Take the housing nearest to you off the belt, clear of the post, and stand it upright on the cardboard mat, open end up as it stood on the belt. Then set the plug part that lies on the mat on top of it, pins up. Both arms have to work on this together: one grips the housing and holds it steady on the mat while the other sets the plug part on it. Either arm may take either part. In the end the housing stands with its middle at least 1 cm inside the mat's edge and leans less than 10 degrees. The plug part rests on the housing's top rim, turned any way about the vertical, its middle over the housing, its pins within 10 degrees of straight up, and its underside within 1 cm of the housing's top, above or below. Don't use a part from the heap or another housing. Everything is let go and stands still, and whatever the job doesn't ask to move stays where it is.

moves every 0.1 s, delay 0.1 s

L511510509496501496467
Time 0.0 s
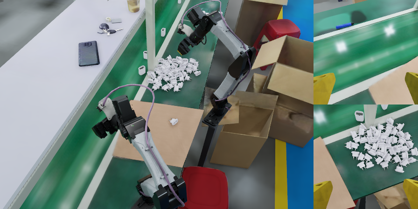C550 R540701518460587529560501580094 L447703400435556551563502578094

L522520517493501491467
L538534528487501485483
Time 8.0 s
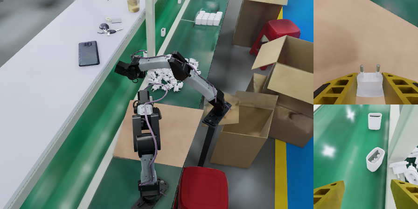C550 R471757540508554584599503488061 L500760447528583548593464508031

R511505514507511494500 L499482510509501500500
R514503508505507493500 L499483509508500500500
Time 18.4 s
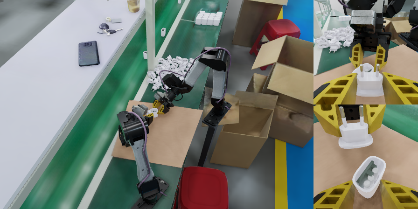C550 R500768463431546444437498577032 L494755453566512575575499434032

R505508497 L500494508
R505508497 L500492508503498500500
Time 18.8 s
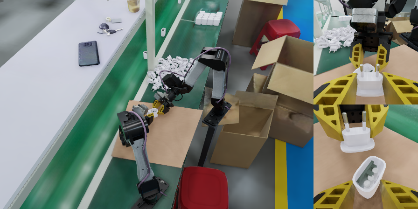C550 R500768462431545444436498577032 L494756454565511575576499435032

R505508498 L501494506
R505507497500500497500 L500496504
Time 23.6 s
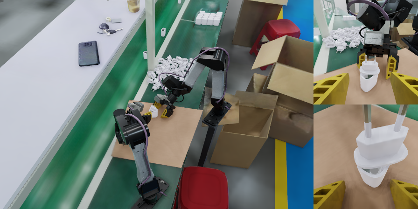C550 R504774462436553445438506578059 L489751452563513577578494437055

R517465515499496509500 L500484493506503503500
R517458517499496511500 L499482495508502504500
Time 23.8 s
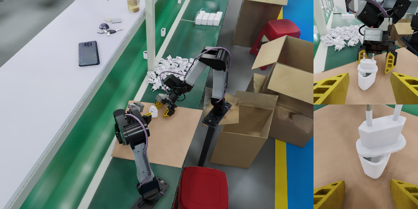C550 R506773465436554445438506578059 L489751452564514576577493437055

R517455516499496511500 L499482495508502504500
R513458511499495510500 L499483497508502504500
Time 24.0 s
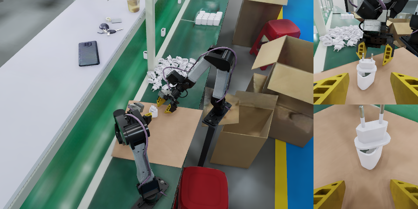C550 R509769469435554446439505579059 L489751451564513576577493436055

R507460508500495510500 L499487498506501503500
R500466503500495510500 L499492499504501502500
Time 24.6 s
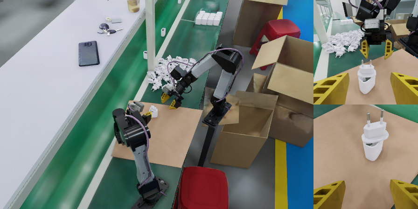C550 R515765471437554445438507578059 L489747450565510575575500434055

R490473502500497513500
R490476502501497511500
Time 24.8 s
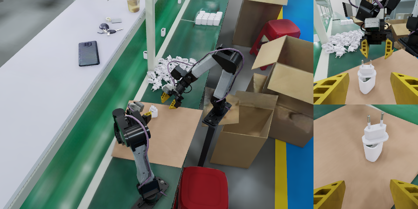C550 R514764471436553445438506578059 L489747450565510575575500434055

R492482502501498509500
R495490501500499505500
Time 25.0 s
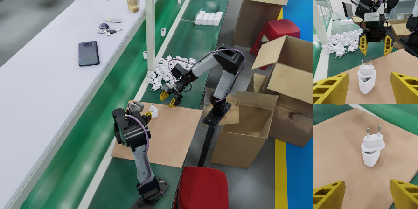C550 R513760472434550444436502577059 L489747450565510575575500434055

R498496500
hold
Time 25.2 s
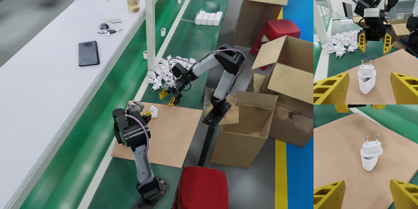C550 R512758472432547443436500577059 L489747450565510575575500434055

hold
hold
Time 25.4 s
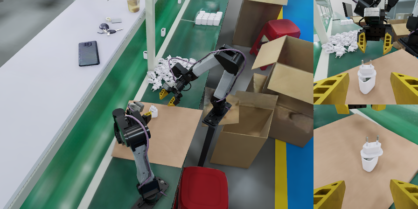C550 R512758471432547443436500576059 L489747450565510575575500434055

hold
hold
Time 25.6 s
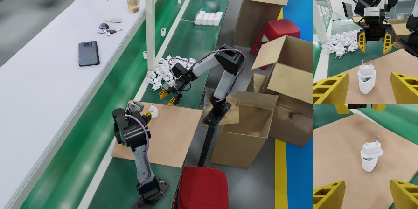C550 R512758471432547443436500576059 L489747450565510575575500434055

hold
hold
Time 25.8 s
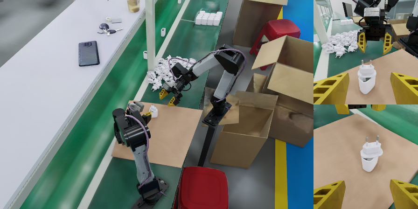C550 R512758471432547443436500576059 L489747450565510575575500434055

hold
hold
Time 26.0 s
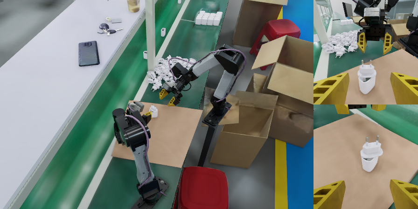C550 R512758471432547443436500576059 L489747450565510575575500434055

hold
hold
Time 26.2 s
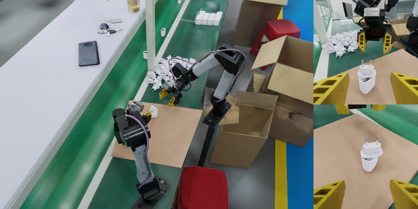C550 R512758471432547443436500577059 L489747450565510575575500434055

hold
hold
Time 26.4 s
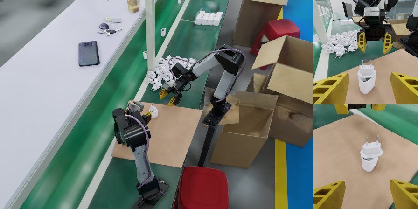C550 R512758472432547443436500577059 L489747450565510575575500434055

done
